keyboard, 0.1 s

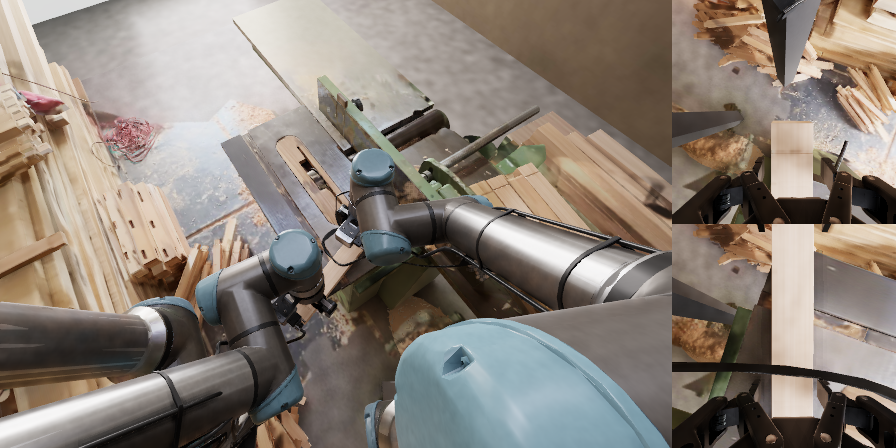R 63 735 318, 0 100 0, -79 0 61, 71. L -62 736 163, 0 100 0, -79 0 61, 70. Camera 753, 0 90 44, 100 0 0

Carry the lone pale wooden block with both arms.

R> a1 x40 L> x40
